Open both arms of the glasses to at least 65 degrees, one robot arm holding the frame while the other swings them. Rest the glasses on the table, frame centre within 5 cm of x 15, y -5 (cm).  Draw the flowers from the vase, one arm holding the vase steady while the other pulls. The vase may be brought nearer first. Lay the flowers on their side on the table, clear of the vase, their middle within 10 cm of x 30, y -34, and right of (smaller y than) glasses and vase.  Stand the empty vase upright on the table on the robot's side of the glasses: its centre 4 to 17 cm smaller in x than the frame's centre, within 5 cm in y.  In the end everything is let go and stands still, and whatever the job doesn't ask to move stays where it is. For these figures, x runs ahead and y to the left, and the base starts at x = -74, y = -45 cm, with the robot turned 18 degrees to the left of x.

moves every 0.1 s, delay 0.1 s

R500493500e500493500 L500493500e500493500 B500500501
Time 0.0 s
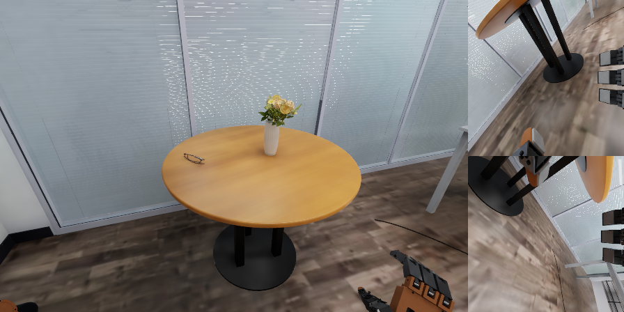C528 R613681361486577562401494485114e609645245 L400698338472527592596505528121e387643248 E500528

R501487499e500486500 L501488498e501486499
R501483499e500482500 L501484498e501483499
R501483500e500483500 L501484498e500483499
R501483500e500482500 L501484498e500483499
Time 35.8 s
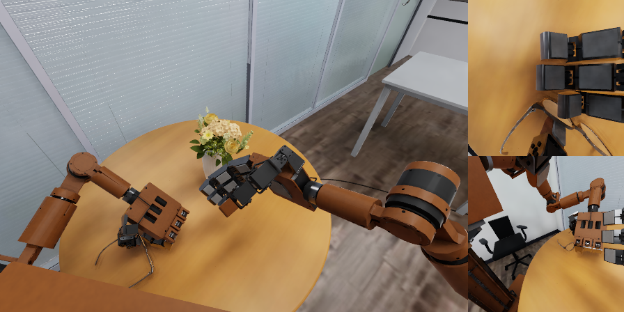C545 R494597313435520426504405470114e617611272 L421669326427568507560558555000e373624281 E512546

R532491536528506479500e502487511
R536488537527507478500e499492507
R540483537526509478500
R543479536525509478500
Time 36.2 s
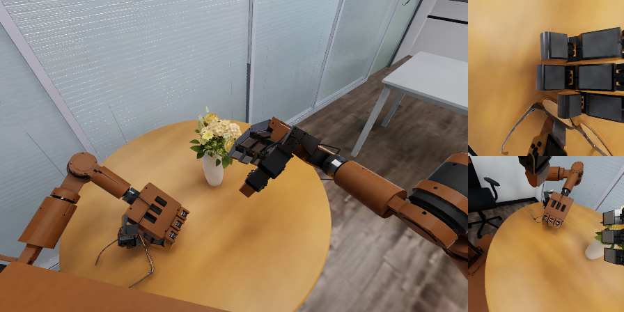C545 R508593329444567451473429435114e619605277 L421669326427568507560558555000e373624281 E512546

R540478531521509481500e502490506
R535480525517509483500e496500501
R523486516511506490500
R515491510507503494500
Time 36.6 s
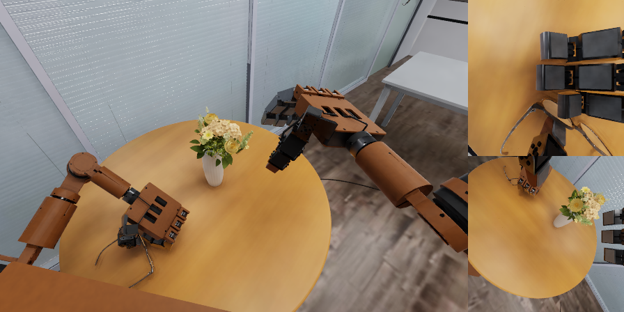C545 R524585341462590481448462424114e620600281 L421669326427568507560558555000e373624281 E512546

R507496505503502497500e495507496
R502499502e492510495
R499499500
hold
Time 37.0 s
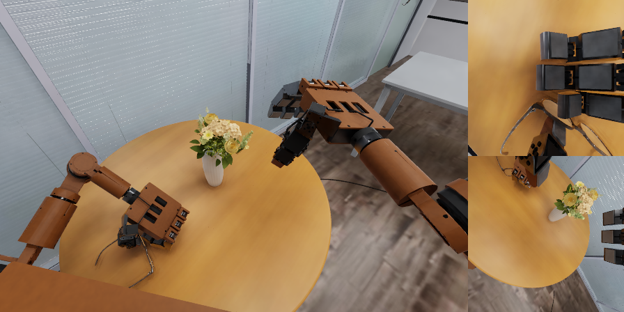C545 R526584343465593486445467423114e620601280 L421669326427568507560558555000e373624281 E512546

hold
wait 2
L500499500500500500526
L500499499500500500526
L500500500500500500508
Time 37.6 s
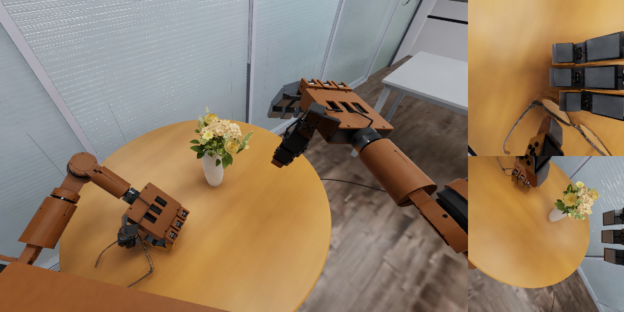C545 R526584343465593486445467423114e619601280 L421669326427568507560558555024e373624281 E512546

hold
hold
hold
hold
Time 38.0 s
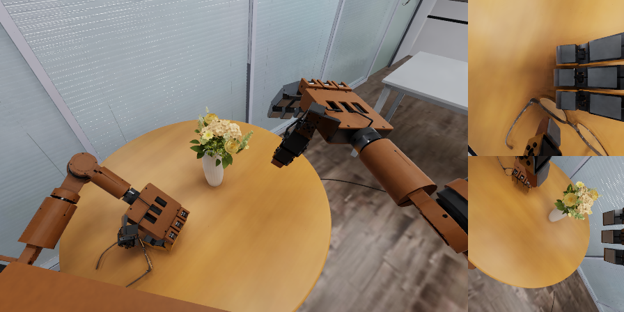C545 R526584343465593486445467423114e619601280 L421669326427568507560558555026e373624281 E512546

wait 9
L500497500
L500494500
L500486500
L499480500
L498470500500500500510
L496462500500500500510
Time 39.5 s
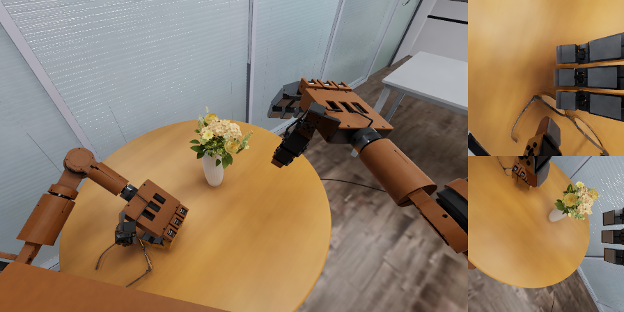C545 R526584343465593486445467423114e619601280 L421663325427568507560559554031e373623283 E512546

L497461504499498498510
L498462507498496497510
L503470513495492493508
L506477518491488490508
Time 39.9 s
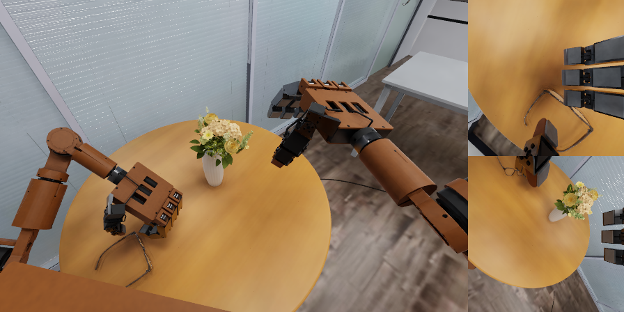C545 R526584343465593486445467423114e619601280 L420647327429571500559559556049e373620290 E512546

L509483522489485488506
L511487525488483487507
L512490526487481486506
L513491527487480485507e516501506
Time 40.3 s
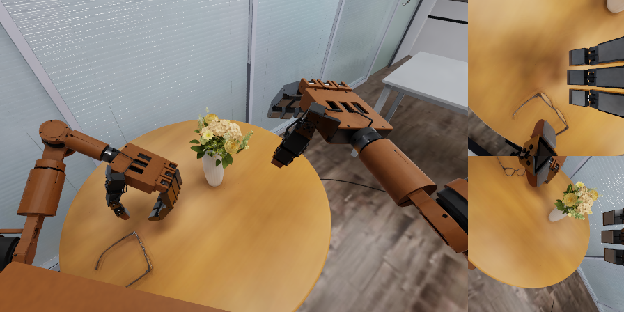C545 R526584343465593486445467423114e619601280 L423640337446580473556558559061e376619295 E512546

L513491527487480485507e516502506
L514491527486481485507
L513491527486481485506
L513491528487480485507
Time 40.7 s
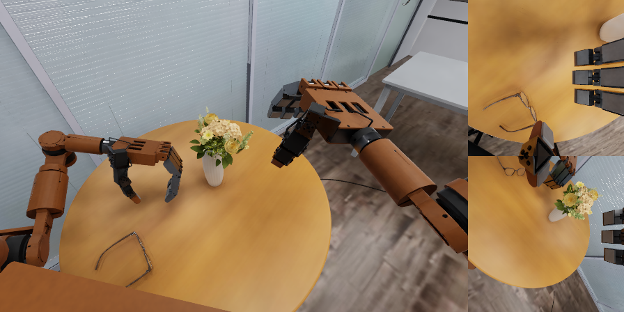C545 R526584343465593486445467423114e619601280 L428636349477580445550558564073e382620297 E512546

L513492527487480485507
L513492527486481485507
L513492527486481485507
L513492527486480486507
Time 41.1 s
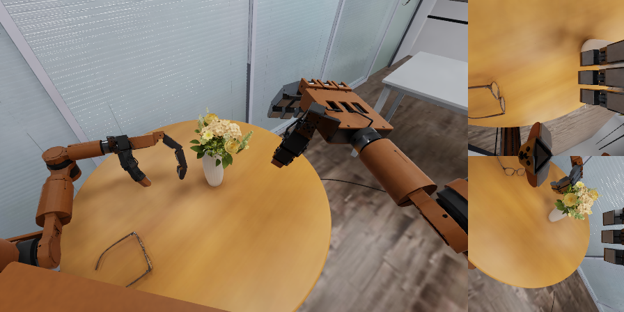C545 R526584343465593486445467423114e619601280 L434632361514568428545560566086e388622295 E512546

L513492527486480486507
L513492527487480485507
L513492527487480485507
L514493527486480485506
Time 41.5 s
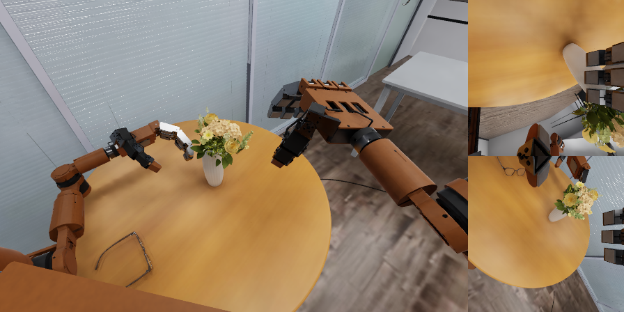C545 R526584343465593486445467423114e619601280 L439628373550545426539564566099e399626290 E512546

L514494526486481486506
L514495525487481486506
L515498524488483488507e545497487
L518501522489485489507e544493490
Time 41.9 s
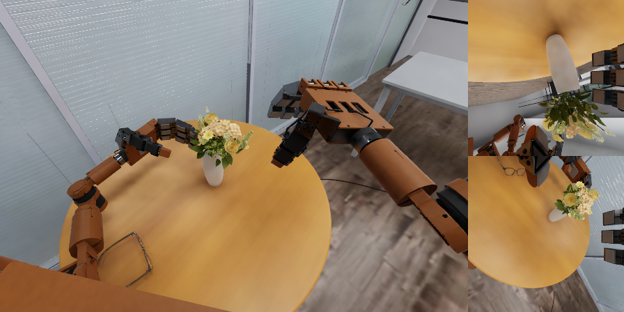C545 R526584343465593486445467423114e619601280 L445625384577517438536569563110e414628283 E512546

L521506520492488491500
L522511517494491493500
L524516512497496496500
L524520508
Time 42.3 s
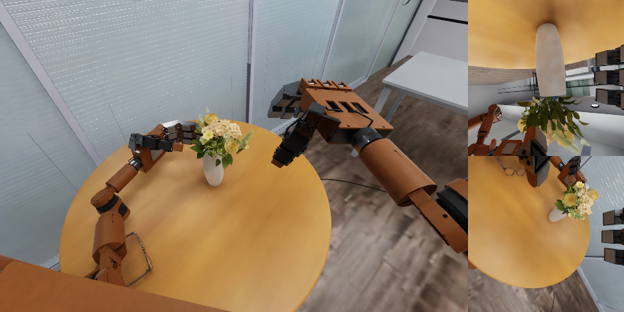C545 R526584343465593486445467423114e619601280 L453630392587501450534572561114e428626280 E512546

L517513506
L510507504e495502498
L504503502e493504496
hold
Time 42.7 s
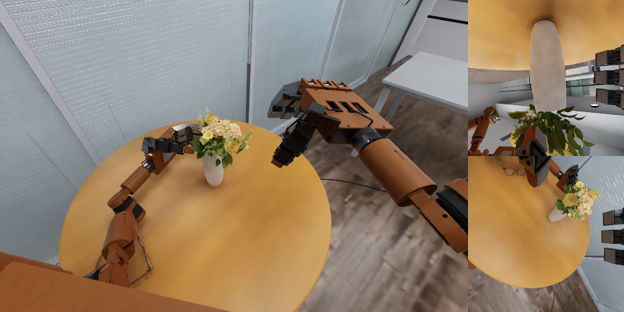C545 R526584343465593486445467423114e619601280 L460634395587500450535571561114e430624282 E512546

hold
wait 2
L503500498
L506500495
L514502490
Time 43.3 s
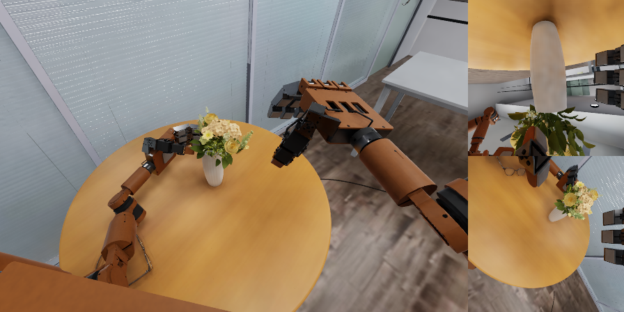C545 R526584343465593486445467423114e619601280 L460635395587500450535571561114e430625280 E512546

L520504486e505503481
L525506483e506504476
L528508480
L529510482
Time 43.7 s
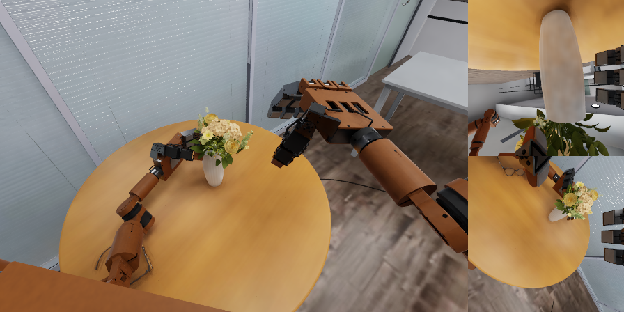C545 R526584343465593486445467423114e619601280 L469637389587501450534572561114e433626274 E512546

L529513484
L523511491500500500488e500501489
L519510497499500500488e493504494
L513508503499499499484
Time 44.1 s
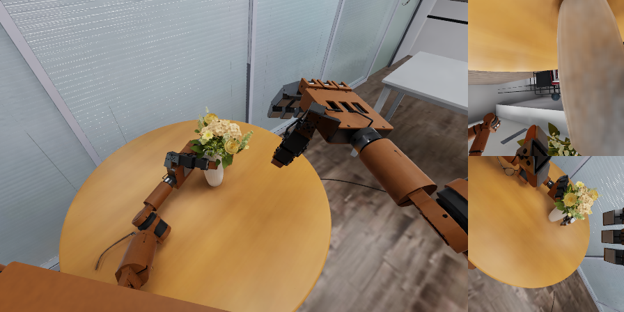C545 R526584343465593486445467423114e619601280 L481642383587501450535571561102e437625269 E512546

L511504507500500499482
L510501509500500499486e495500509
L510499510500500500483e493501508
L509500509500500500489
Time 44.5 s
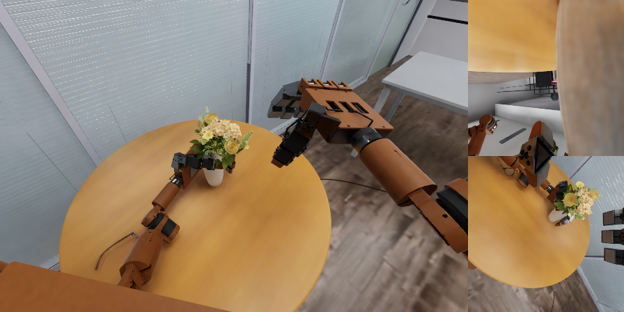C545 R526584343465593486445467423114e619601280 L486645386587500450535572560067e437624271 E512546

L508498509500500500486
L505498506500500500473
L502499502500500500471e491503501
L501500501500500500487e491504499
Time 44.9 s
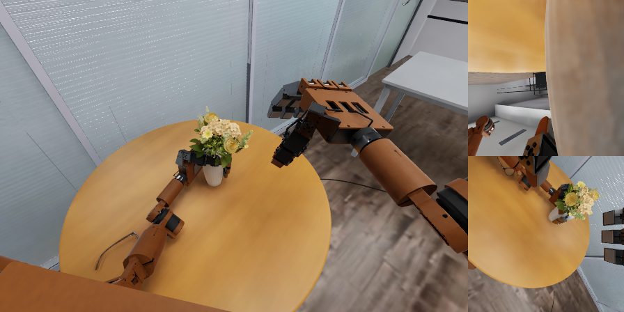C545 R526584343465593486445467423114e619601280 L489644389587500450534572560025e436624274 E512546

L500499501500500500483
hold
hold
hold
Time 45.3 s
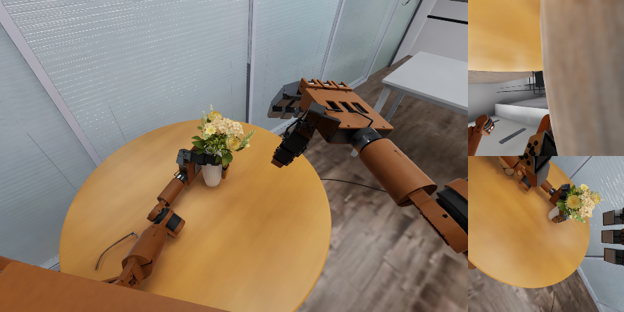C545 R526584343465593486445467423114e619601280 L489643389587500450535572561007e435624274 E512546

L500500500500500500495
L500500500500500500495
hold
hold
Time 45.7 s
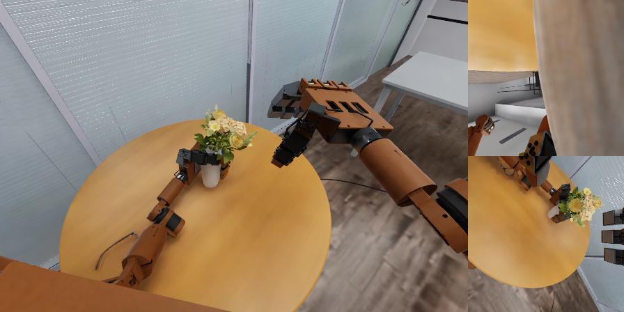C545 R526584343465593486445467423114e619601280 L489643389587500450535571561000e435624274 E512546

hold
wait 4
R500501504 L500497499
R499502509499500501500 L500494499
R497504519498501502500e484515493 L501489498
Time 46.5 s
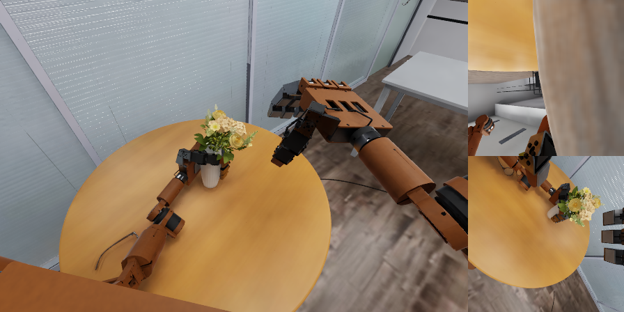C545 R526584344465592486445467423114e619602280 L489643389587500451534572561000e434625273 E512546

R497506527497502503500e477519491 L502483497
R495509535495502505500 L506486490501498504500e492507479
R494510543495503506500 L510491485502497508500e492507473
R494511544495503506500e474505501 L513496482502497509500
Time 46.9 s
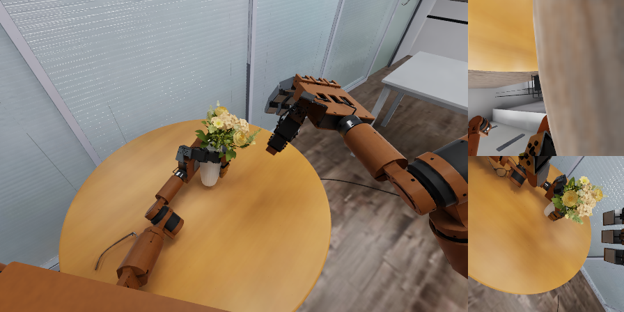C545 R525587358459589481445460427114e612606278 L491638387588506452529573562000e433626266 E512546

R494510544495503505500e470504502 L514502480502496511500
R494508538495503505500 L513502481502496510500
R495507532496502504500 L513502484502497509500e506497477
R497504522497501503500e481500501 L508500489501498506500e498500485
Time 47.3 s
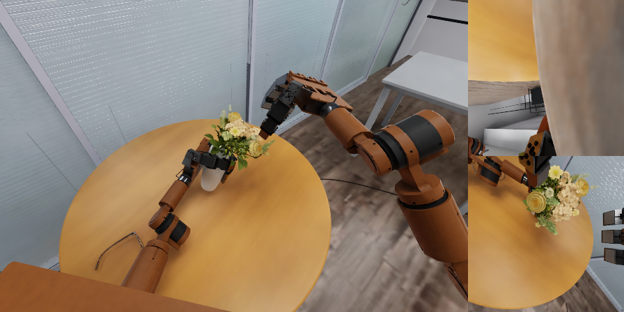C545 R522592375452585476445450433114e603606280 L496639379588522458513574566000e438626255 E512546

R498502513e480504497 L505498493500498502500
R498501505 L502499497
L500498499e495502499
Le493503501
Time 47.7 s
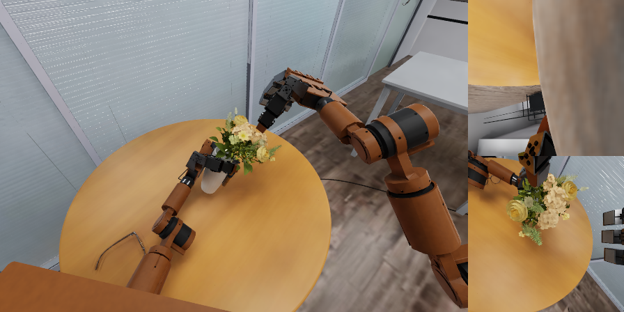C545 R522593380450583475446448434114e598606280 L498640376588527460508574566000e439625251 E512546

hold
hold
hold
hold
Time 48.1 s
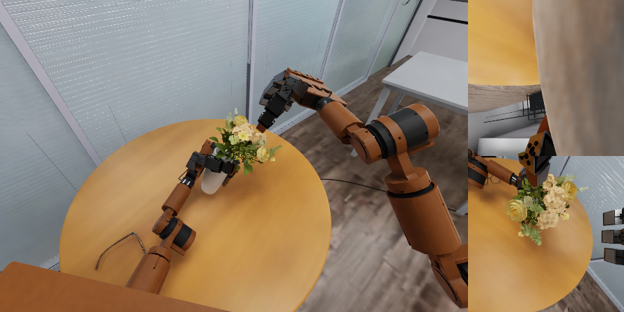C545 R522593380450583475446448434114e598606280 L498640376588526460508575566000e437626251 E512546

hold
R497501497501501499500
R495502495502501499500
R490505489505501498500
R486507485507502496500e482520480
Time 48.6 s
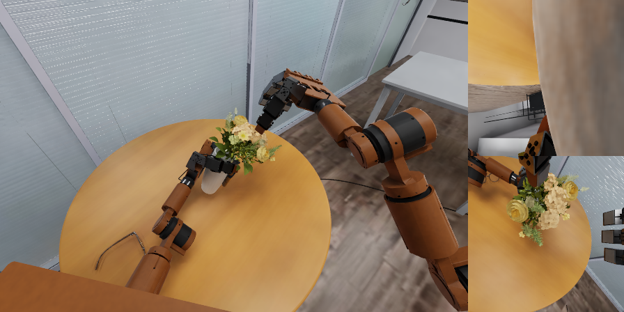C545 R520593379451585478444451434114e596608278 L498640376588526460508575566000e437626251 E512546

R484513484507503495500e480521478
R481517483507502497500
R483523489505501498500
R485528494
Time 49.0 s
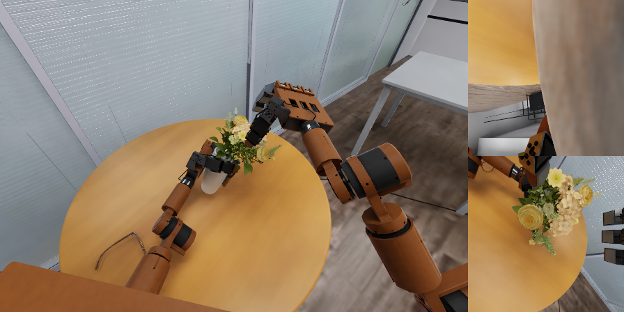C545 R513599372455588489440460431114e590616269 L498640376588526460508575566000e437626251 E512546

R486529496
R486527496e498504494
R487525497e500502497
R489523498
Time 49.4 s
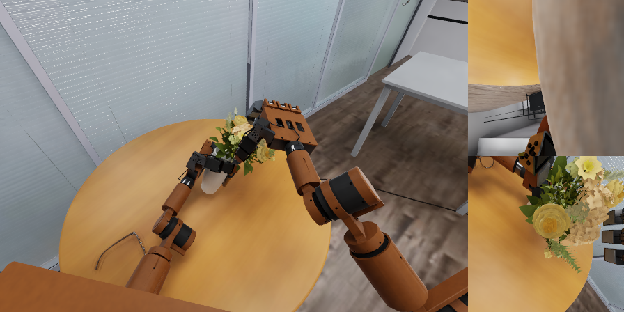C545 R506611369454588489440461430114e587619264 L498640376588526460508575566000e437626251 E512546

R492515503500500499479
R495509507500500499479
R497506509500500499480 L501498500
R497504509500500499478
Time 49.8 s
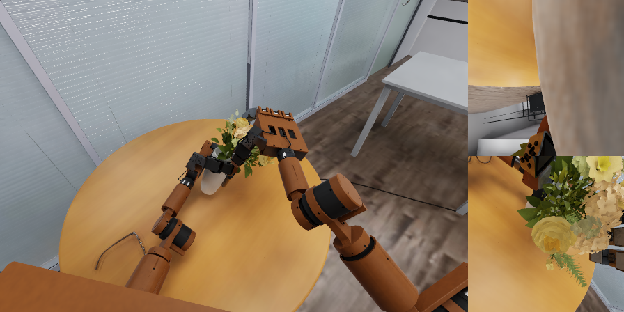C545 R503616372454588490440461430082e586620264 L498640376587527460508575566000e437626251 E512546

R498503509500500500486e503492511
R498502509500500500481e505492512
R500502505500500499472
R500501502500500500471
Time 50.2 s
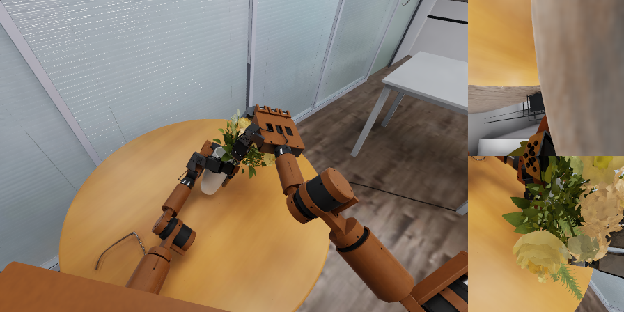C545 R502617375455589490440461430046e586617267 L498640376587527459508575566000e437626251 E512546

R500501500500500500477
R500500500500500500484
R500500500499500500489
R500501499499500499494
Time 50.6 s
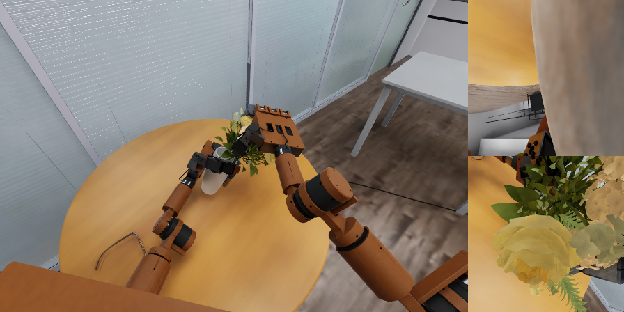C545 R502617376454588490440461430018e586617267 L499640376587526459509574566000e437626251 E512546

R500501500500500499495
hold
hold
hold
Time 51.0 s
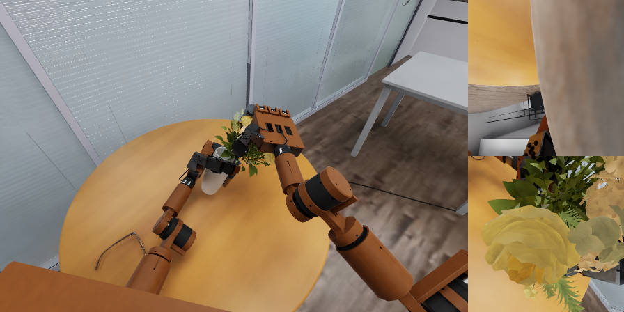C545 R502617376455589490440461430015e586617268 L499640376587527459509574566000e437626251 E512546

R501501499500500500490
R501500499500500500490
R500500500500500499490
hold
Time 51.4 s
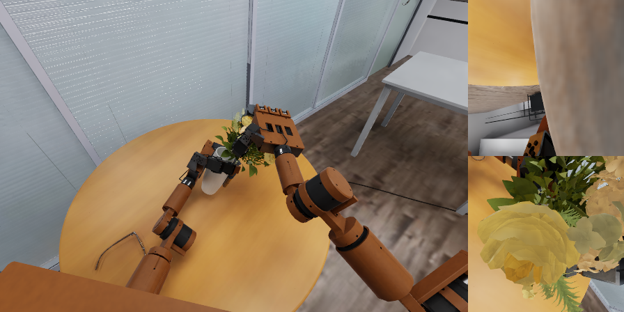C545 R502617376454588490440461430014e586617267 L499640375587527459509574566000e437626251 E512546

hold
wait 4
R502499500
R503496500
R505490501
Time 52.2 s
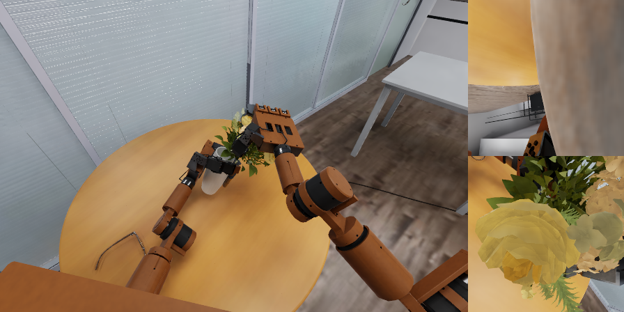C545 R502617376455589490440461430013e586617268 L499640375587527459509574566000e437626251 E512546

R507485502
R511477502
R513472503
R514468503
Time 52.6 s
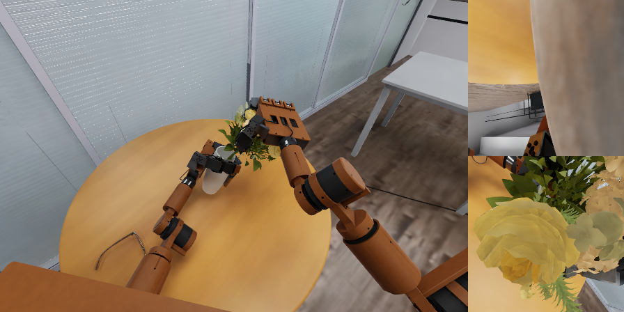C545 R505610376455589489440461430013e589615271 L500639375587526459510574566000e437626251 E512546

R515466503 L499502501
R516465504
R516465504
R516464504
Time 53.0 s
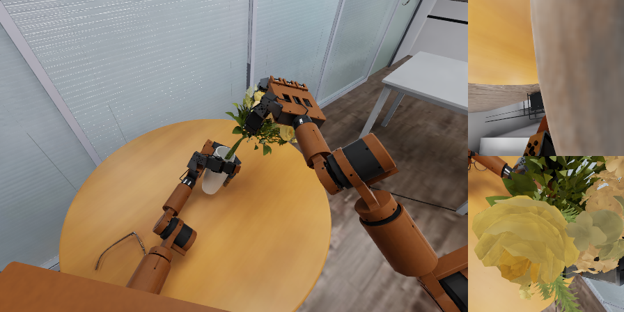C545 R512595378455589489440461430013e592609276 L499639376587526459509574566000e437626251 E512546

R515464503
R515464503e496488509
R515463504e492489507
R512468503
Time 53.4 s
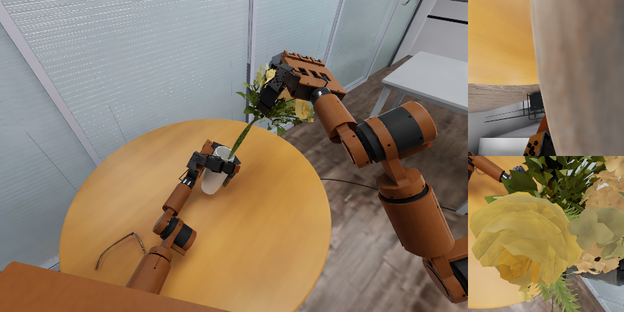C545 R519580380457589490439462431012e594603282 L499640376588526459509574566000e437626251 E512546

R510472502
R507481502
R505489501e487500498
R502495500e486504496
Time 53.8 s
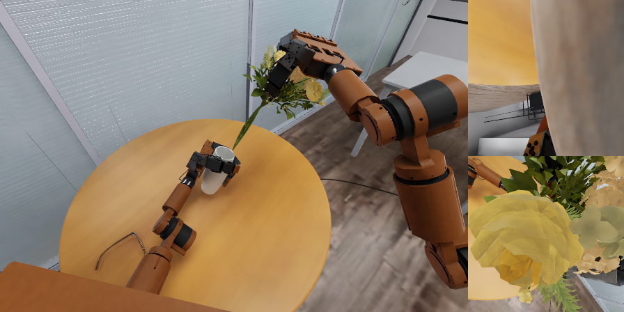C545 R523570380457590490439462430011e593599285 L499640376588526459509575566000e437626251 E512546

R500497500
hold
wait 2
L498497496500502500500
R501499500 L496494493500504500500
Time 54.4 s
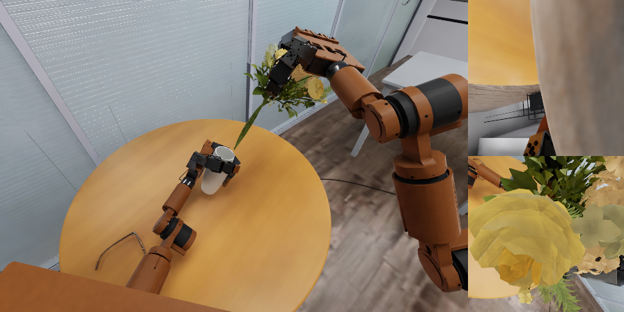C545 R524569380456589490439462430011e590600284 L498639376588525459509575566000e435627251 E512546

R503499500 L491489487501507500500
R505498500e492504496 L488485481502510500500
R505501499501500498494e492506494 L484482474502512500500
R502504496502499496494 L481479471502513499500
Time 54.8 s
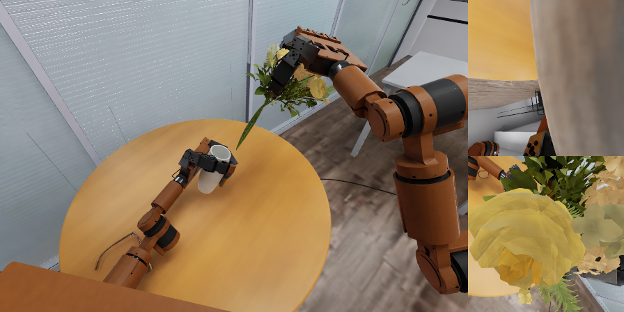C545 R525569381457590490439463430011e590601283 L495633369583524449519573565000e412632254 E512546

R496512492504497491494 L479482465502513500500
R489519489506496487494 L477485461502511500500e433490505
R485526485507495483494e501517487 L475490457501509500500
R483530483509494481494e501518484 L474490453498507497500
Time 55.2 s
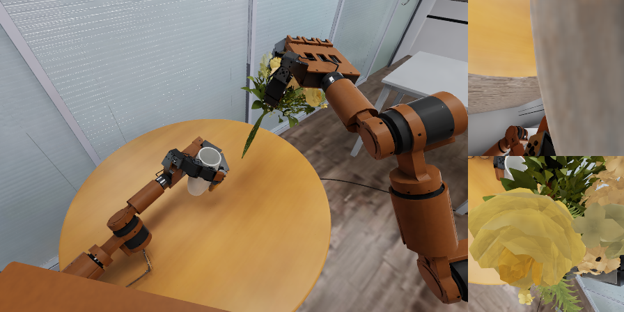C545 R522575377472596495437478425011e591605280 L486624353573526436531571564000e381631256 E511546

R481532482510494480494 L474495451500506500500e472491461
R481532481510494479494 L474495450500505500500
R482532481509494479494 L475500449502505502500
R482532481509494479494 L475496450500506499500
